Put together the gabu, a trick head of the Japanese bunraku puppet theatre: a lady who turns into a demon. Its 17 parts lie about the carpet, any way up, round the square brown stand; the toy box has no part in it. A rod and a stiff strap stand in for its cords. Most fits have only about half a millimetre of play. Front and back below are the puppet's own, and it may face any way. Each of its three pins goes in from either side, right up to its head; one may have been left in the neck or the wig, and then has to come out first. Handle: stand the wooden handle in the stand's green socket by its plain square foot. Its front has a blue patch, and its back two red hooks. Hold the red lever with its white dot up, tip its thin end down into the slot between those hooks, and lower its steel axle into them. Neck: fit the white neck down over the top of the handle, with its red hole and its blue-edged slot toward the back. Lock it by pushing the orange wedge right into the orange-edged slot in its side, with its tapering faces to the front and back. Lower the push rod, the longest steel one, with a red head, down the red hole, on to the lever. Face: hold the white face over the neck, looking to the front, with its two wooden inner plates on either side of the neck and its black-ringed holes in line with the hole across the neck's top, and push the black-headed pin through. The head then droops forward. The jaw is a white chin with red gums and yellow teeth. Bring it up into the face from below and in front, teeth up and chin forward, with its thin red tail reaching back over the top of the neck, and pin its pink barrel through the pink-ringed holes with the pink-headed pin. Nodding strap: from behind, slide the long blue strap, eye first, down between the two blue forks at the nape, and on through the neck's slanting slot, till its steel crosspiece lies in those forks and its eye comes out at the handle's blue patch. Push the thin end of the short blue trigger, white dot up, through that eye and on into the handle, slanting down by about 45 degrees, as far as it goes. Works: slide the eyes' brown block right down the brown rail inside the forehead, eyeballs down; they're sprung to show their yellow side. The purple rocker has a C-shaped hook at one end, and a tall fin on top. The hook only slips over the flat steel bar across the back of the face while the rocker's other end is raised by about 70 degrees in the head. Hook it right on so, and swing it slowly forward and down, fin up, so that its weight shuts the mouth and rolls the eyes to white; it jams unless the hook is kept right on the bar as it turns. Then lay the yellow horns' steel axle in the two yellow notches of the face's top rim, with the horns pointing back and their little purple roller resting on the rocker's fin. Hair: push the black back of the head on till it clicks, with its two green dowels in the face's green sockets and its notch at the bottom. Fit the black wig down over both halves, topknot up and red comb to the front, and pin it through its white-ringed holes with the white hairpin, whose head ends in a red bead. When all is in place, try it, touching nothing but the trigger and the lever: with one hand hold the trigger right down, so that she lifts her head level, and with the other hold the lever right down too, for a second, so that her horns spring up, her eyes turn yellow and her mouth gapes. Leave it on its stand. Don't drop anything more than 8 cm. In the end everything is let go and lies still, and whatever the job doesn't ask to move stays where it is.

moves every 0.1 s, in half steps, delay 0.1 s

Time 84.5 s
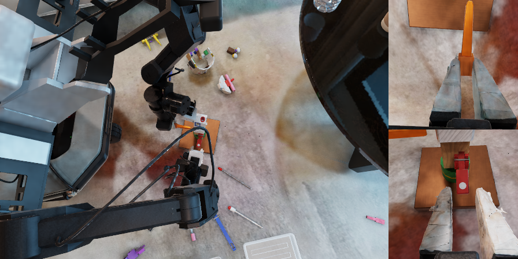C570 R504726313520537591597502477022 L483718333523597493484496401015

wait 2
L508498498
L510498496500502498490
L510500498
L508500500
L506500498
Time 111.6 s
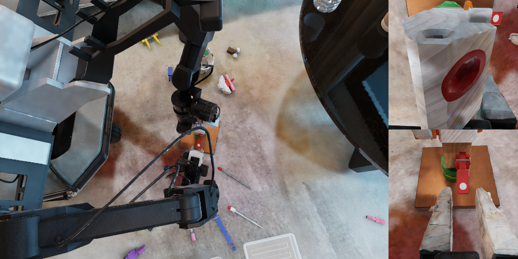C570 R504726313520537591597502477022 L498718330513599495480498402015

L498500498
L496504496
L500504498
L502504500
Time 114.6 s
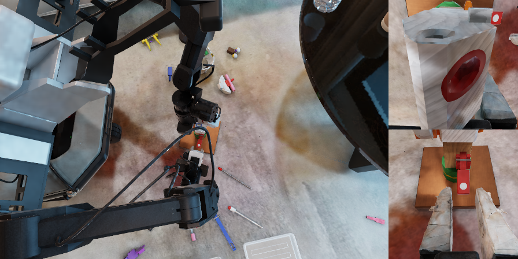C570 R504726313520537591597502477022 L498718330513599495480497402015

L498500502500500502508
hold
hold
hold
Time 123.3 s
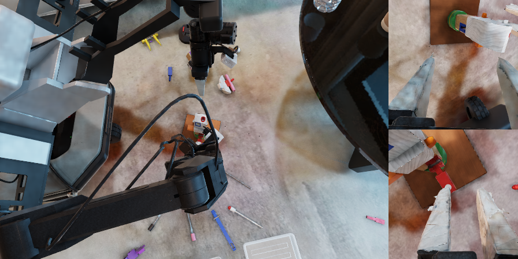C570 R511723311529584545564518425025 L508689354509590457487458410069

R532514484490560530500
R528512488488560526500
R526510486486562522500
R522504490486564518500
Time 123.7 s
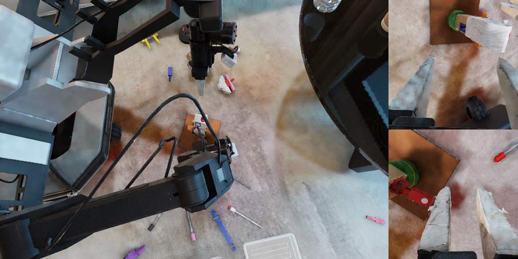C570 R516726306527593526524520405025 L508689354509590457487458410069

R520502492486564516500
R518500494484564512500
R516498494482564510500
R512500496484560504500
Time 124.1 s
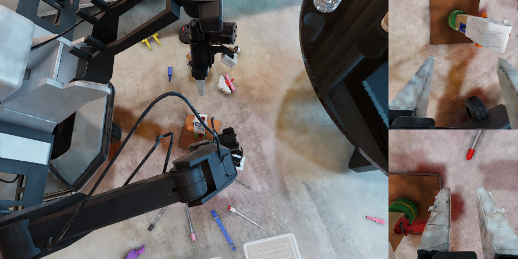C570 R520727301523597499467506406025 L508689354509590457487458410069

R514502498484554500500
R510526498490532500500
R512546502498510500500
R504544498
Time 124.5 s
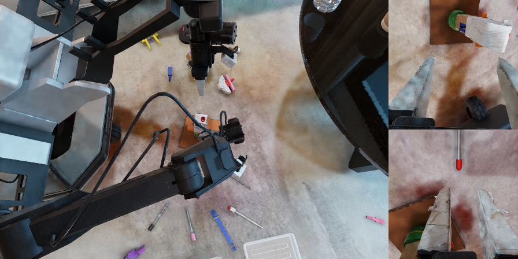C570 R523730301522597487444501417025 L508689354509590457487458410069

R502534492
R504518498
R504510500
R502504500
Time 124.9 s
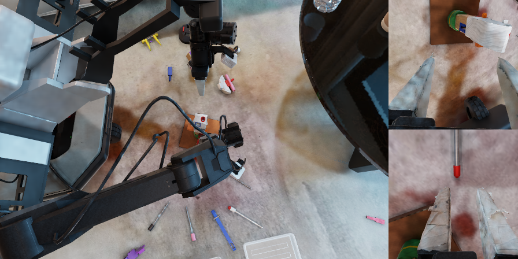C570 R523735299521597486444500417025 L508689354509590457487458410069

hold
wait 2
R506512502500498500500
R508526502
R506542496500498502500
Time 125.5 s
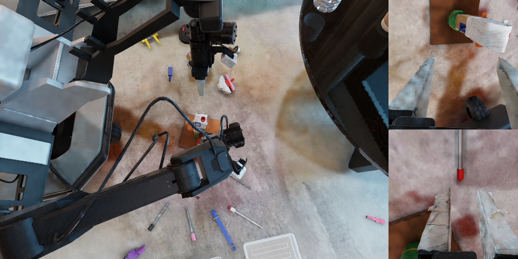C570 R525737300522597486444501417025 L508689354509590457487458410069

R506550494
R504540494
R504526496
R502514498
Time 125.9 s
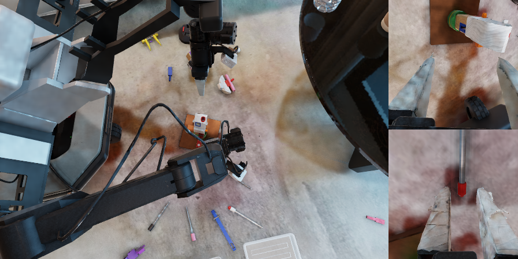C570 R525745299520597486445500417025 L508689354509590457487458410069

R502508500
R502504500500500500476
R498502500500500500476
R496502500500498502491
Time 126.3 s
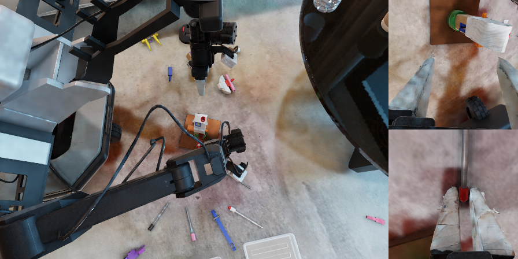C570 R526745299521597486445500417009 L508689354509590457487458410069

R498502500500498500493
R498500500500500500493
R498500498500500500493
hold
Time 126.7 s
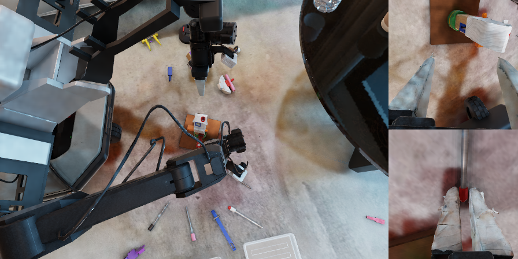C570 R527745299521597487445501416009 L508689354509590457487458410069

hold
hold
hold
R500484500 L498494496498506496500
R500466500 L496490492500512490500
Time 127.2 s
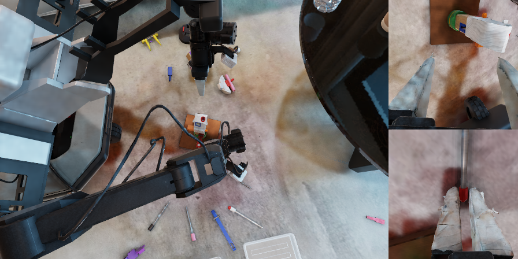C570 R526745299521597487445500416009 L508689354509590456486458410069

R498438518514512500493 L490478486500524480500
R504412536530522500493 L484468478500536472500
R499396556546532501493 L478458476500544466500
R493392560556540503493 L474454474498548462500
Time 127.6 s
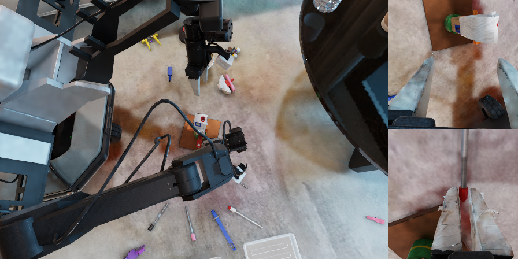C570 R524732303518598502433513427009 L506683351515587454457464418069

R481390558558538507493 L472450474498548460500
R475390558556538511493 L470450476500548458500
R473384558556538513493 L470448478502548458500
R473378558558538513493 L470448480502548458500
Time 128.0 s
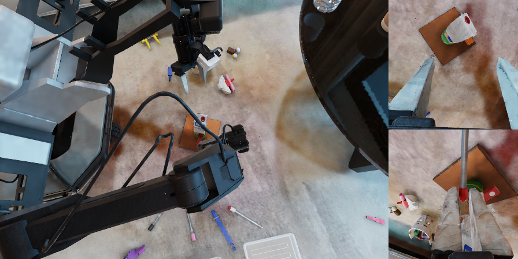C570 R519712315516591538413531461009 L500674347523582447421484440069

R475372554560534515493 L474452482500542462500
R475368550560532517493 L478458486500534468500
R476362544560530519493 L482470490500526476500
R474356540562526519493 L486476494500518482500
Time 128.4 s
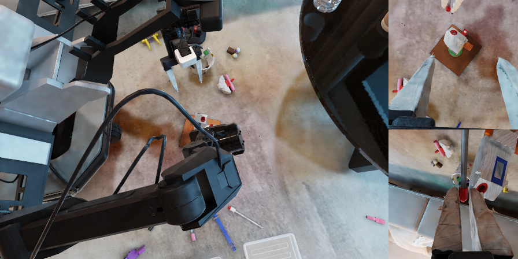C570 R514686324518570569403526498009 L496666345528576441407505463069

R478356532562522521493 L492486496500512488500
R478358526560520521493 L494490496500508492500
R484384518550514517493 L496494496
R486410512544508514493 L496494496
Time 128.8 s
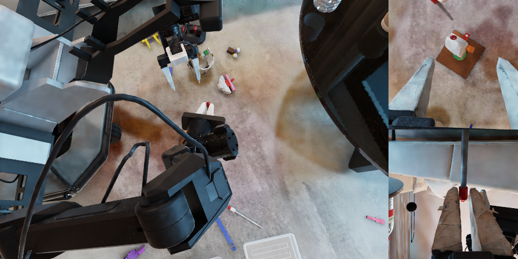C570 R510660330521539590402506520009 L495664344528574439405511469069

R494472506524504508493 L500496498
R496524504508500502493
R498540502
R500534502
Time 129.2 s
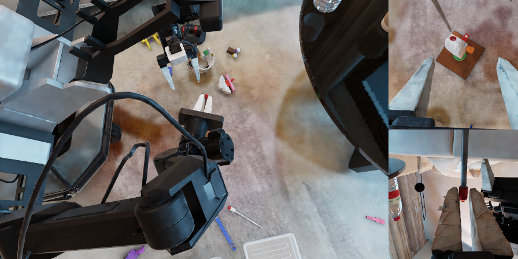C570 R508660330520530593402499521009 L495664344529574439406511469069

R504516502
R508504502
R506498502
R506496502
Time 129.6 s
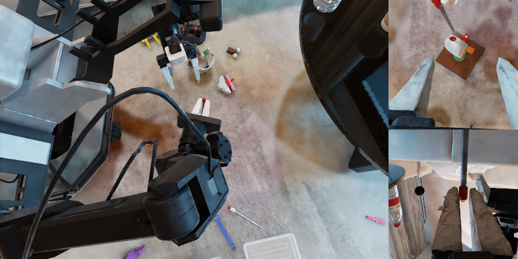C570 R508662330520531593402499521009 L495664344529574439405511469069

R506496502
R506496502
R506496502
R504498502
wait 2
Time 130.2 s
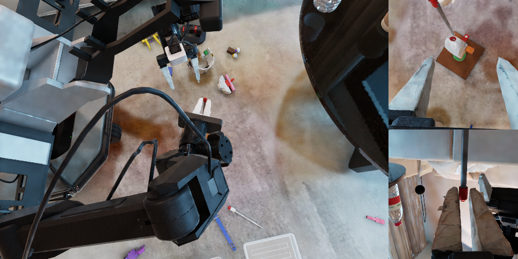C570 R509662330521530593402500522009 L495664344529574439405511469069

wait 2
R498500500
R496500500504500500493
R494502500
R494504498504500500493
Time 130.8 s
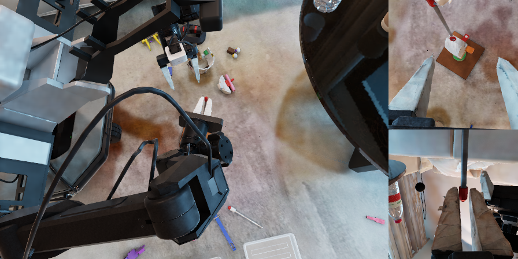C570 R510661331521527594402500522009 L495664344529574439405511469069

R494504498
R496504498
R496504498
R496502498
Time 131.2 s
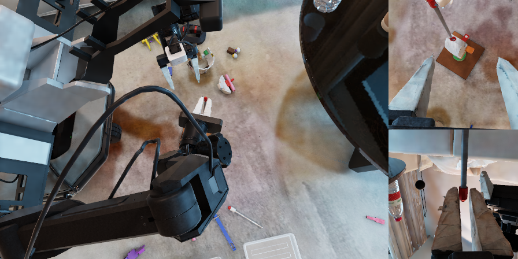C570 R509662331521526594402500522009 L495664344529574439405511469069

R498502498502500500493
hold
hold
hold
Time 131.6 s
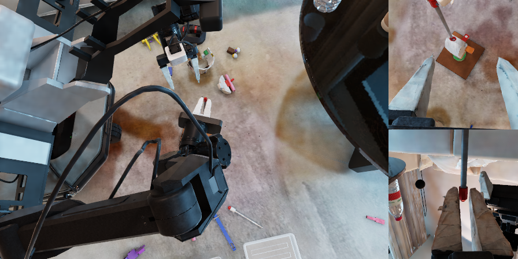C570 R509662330521525594402500522009 L495664344529574439405511469069

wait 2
R500506500
R500512500
R500518500
R502520500
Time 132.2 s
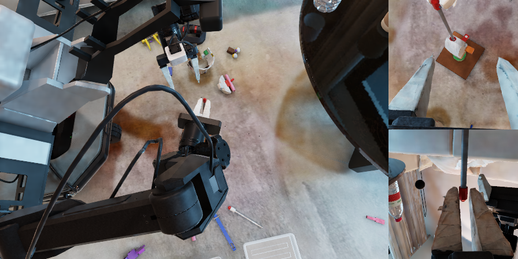C570 R508664330521526594402499522009 L495664344529574439405511469069

R502520500
R504518500
R502514500
R504504502
